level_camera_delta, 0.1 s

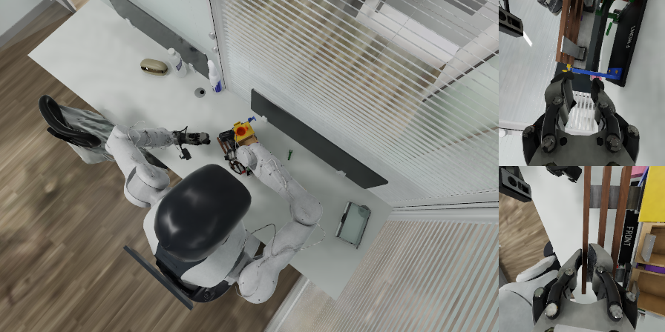R -103 1126 307, -50 83 23, 81 36 46, 8. L -219 1184 407, 99 -6 -10, 4 98 -20, 24. Camera 1312, 1 98 22, 100 -1 0

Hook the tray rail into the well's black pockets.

R495506497505500491492 L500500500500500500499
